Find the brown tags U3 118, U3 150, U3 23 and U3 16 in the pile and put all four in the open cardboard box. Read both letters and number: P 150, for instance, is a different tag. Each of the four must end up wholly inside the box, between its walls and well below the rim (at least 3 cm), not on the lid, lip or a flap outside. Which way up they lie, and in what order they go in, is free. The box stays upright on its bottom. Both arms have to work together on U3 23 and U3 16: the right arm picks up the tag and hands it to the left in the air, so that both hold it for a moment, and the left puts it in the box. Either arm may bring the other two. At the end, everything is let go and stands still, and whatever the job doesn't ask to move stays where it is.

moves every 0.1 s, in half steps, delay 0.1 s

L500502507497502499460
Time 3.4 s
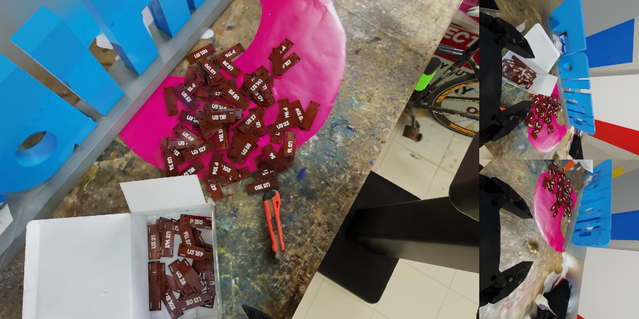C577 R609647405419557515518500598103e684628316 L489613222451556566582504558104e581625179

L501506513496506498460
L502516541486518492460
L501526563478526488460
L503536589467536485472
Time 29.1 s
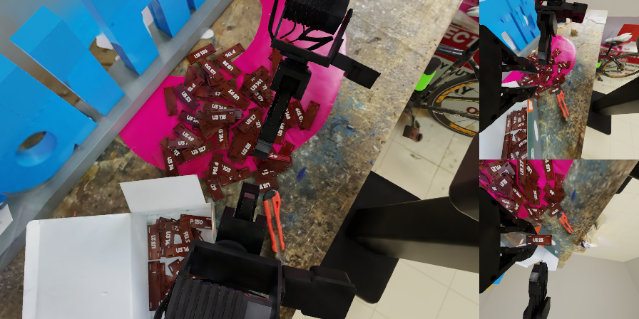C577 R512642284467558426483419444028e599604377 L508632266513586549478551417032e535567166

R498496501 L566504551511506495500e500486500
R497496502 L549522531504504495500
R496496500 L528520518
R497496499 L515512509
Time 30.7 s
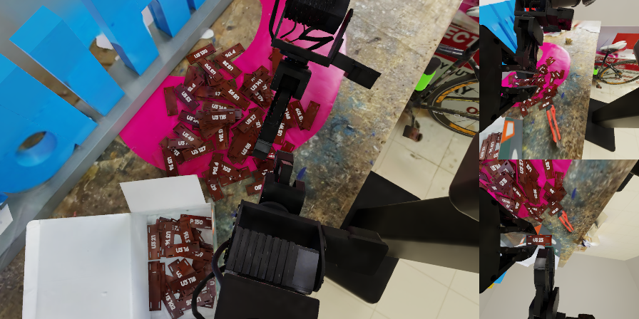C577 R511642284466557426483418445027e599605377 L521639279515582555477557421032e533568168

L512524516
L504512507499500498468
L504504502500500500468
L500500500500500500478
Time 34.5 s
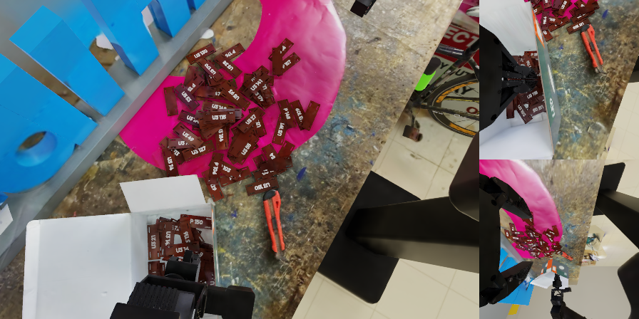C577 R559640350458571443458430443104e660582395 L477683232502599513483513402002e523583178

hold
hold
L499498503500500500531
L499498503500500500531
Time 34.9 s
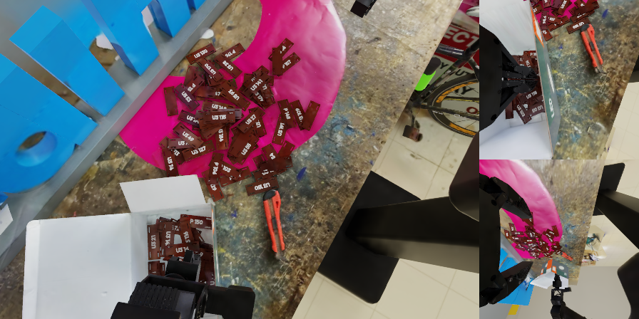C577 R559641350459571443458430443104e660582395 L477684232502599513483513402007e523583178

L499492503502500499524
L501486502502500499510
L497458499498496501500
L496432498
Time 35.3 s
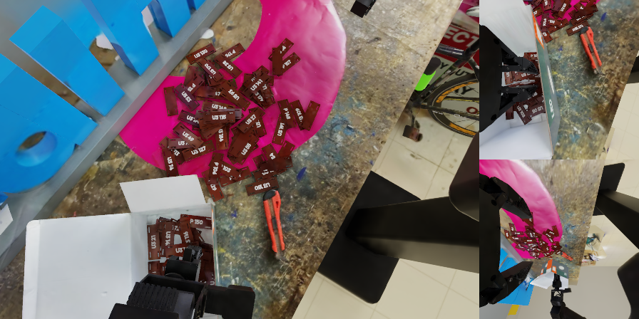C577 R559641350459571443458430443104e660582395 L478680233504599513485513402032e524581177

L500400507498492504500
L508380514497486502500
L524380532495484503507
L537388548493484504507
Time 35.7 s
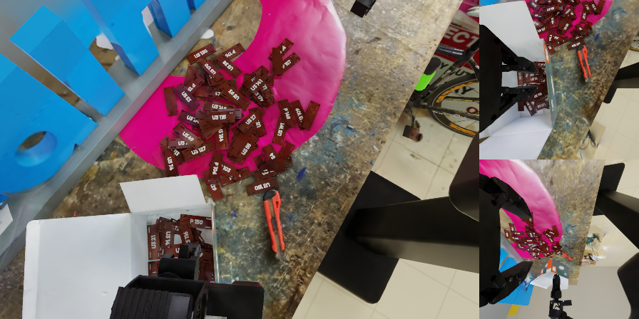C577 R559641350459571443458430443104e660582395 L480659236502599510495510401034e527574173

L555426567495486503505
L560462576495484503500
L571520581494484499500
L573560584496486498500
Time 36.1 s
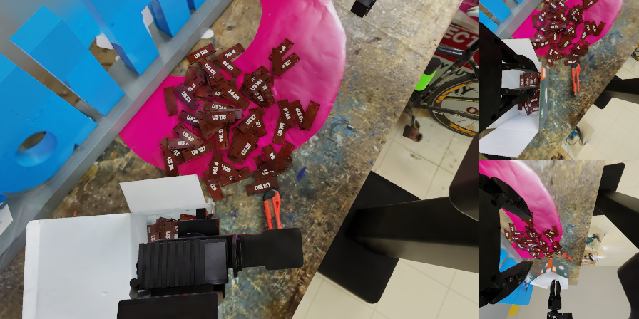C577 R559641351459571443458430443104e660582395 L490650249499600506507506400038e528573172

L580592580495486496500
L580604580493486497500
L575610569494488494500e486618558
L568610561496490493500e500620557
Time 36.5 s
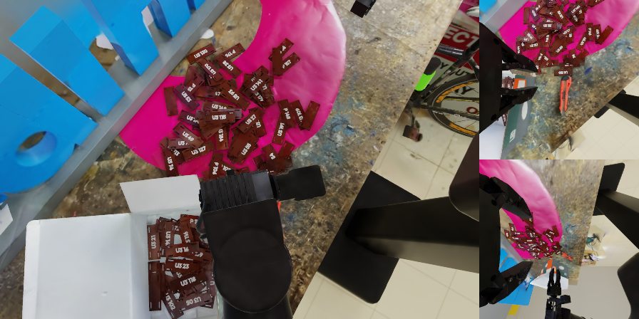C577 R559641351459571443458430443104e660582395 L501667265497600502520502402038e522586180

L551602534498490492500
L535584518498496492500
L512552504
L508528502
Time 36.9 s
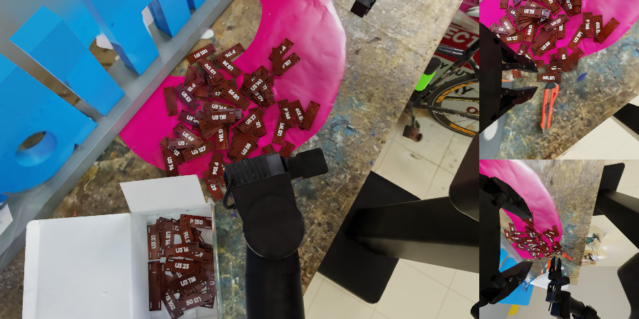C577 R559641351459571443458430443104e660582395 L509686272500600500526500403038e523602188

L502510499
L502504499
hold
hold
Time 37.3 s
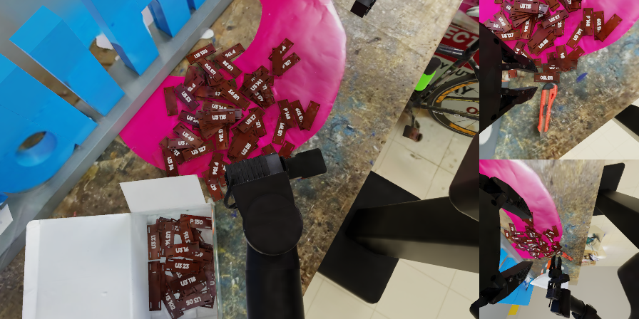C577 R559641351459571443458430443104e660582395 L509687272500600500526500403038e523603189

L500504500
L501504502
L499504503
L499504503
L497504502
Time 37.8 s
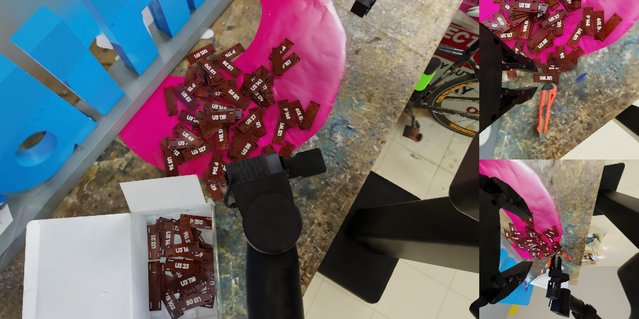C577 R559641351459571443458430443104e660582395 L509687272501600500525500403038e523604189

L498504504
L498504504
L498504504
L497504502
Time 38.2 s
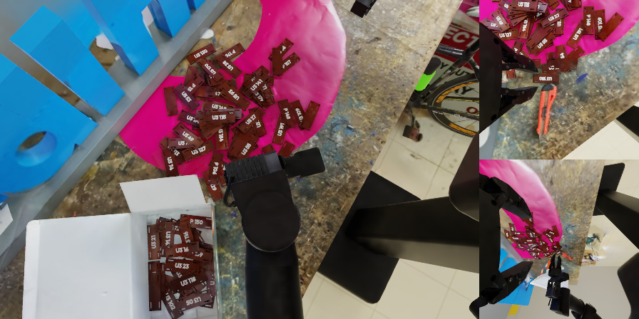C577 R559641351459571443458430443104e660582395 L509688272501600500525499403038e523604190

L498504501
L498504501
L500504500
L500506500
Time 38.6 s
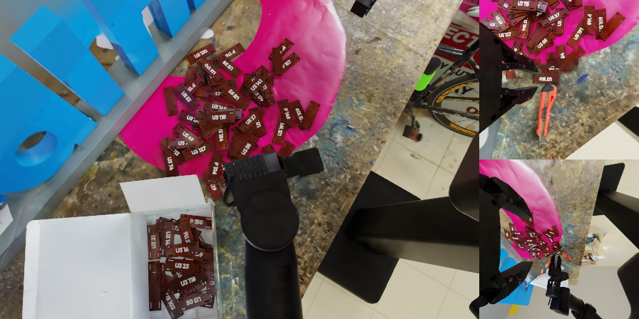C577 R559641351459571443458430443104e660582395 L509689273500600500525500403038e523605190

L500506500
L500506500
L500506500
L502506499
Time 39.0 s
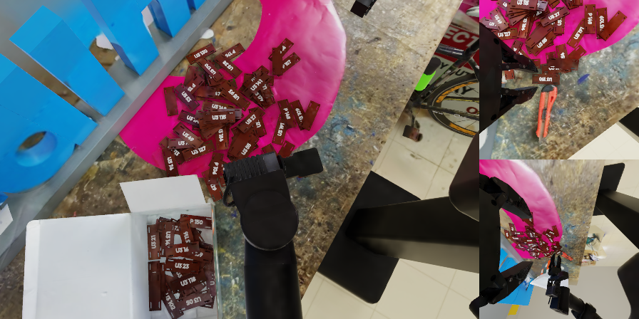C577 R559641351459571443458430443104e660582395 L509690273500600500526500403038e523605190

L502504499
L502504499
L500506500
L500506500
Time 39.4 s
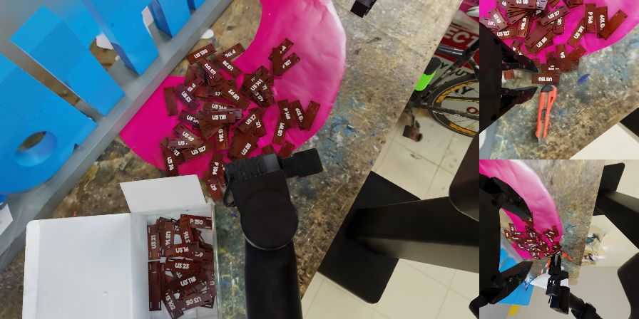C577 R559641351459571443458430443104e660582395 L509691273500600500526500403038e523605190

L500506500
L502506499
L500500500
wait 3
L500500500500500500462
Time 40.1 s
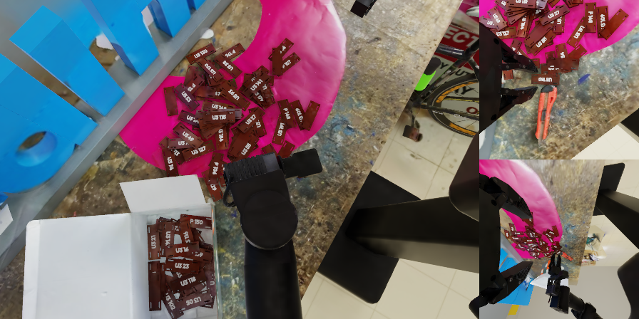C577 R559641351459571443458430443104e660582395 L509691273500600500525500403038e523605190

L500498500500500500462
L501498497500500500472
L501498497500500500474
L501500497500500500474
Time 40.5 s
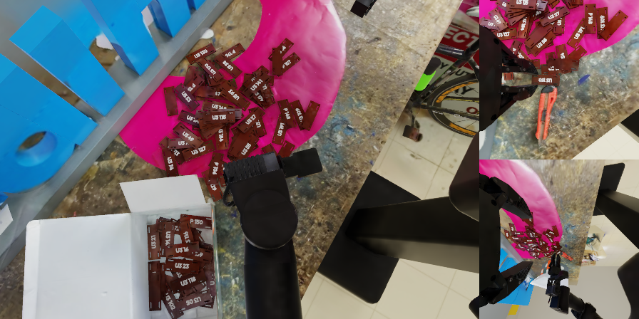C577 R559641351459571443458430443104e660582395 L509691273500600500525500403027e523605190

L502500499500500500474
hold
L500494500
L500488500
L497462499
L494438499
L478412488
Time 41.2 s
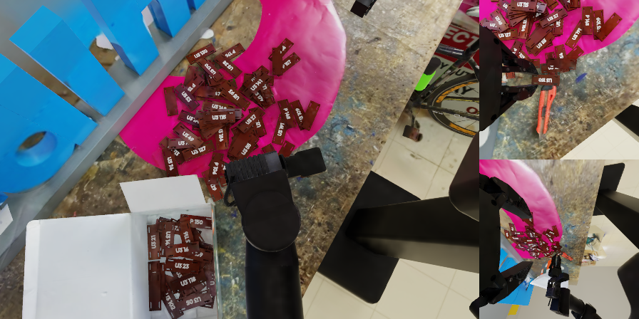C577 R559641351459571443458430443104e660582395 L510686272501600500525499403027e523603189

L468396478
L446390458503500505490
L433392445505500504490
L422396431503498505490
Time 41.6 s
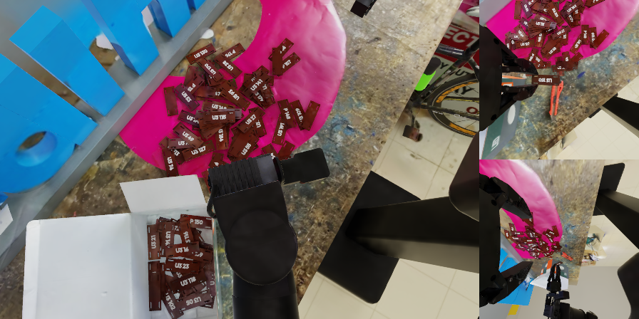C577 R559641351459571443458430443104e660582395 L503664265503600501524501403027e523589181

L417398426501496506490
L414410421501496506490
L412422418501498506490
L411456412503498505490
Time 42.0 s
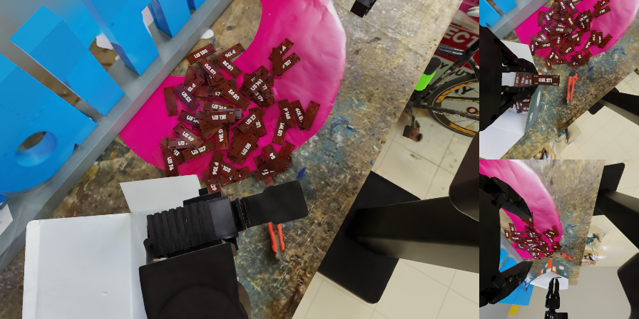C577 R559641351459571443458430443104e660582395 L488646249501600503524503403027e526575173

L410484410
L416526409
L421556417501496502490
L440588433
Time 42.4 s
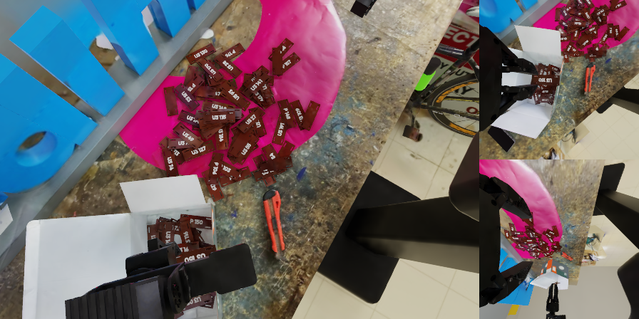C577 R559641351459571443458430443104e660582395 L472648234498600505524505403027e528571172

L453604447502498499490
L476616468
L486620481502498499490
L500602496e495564522
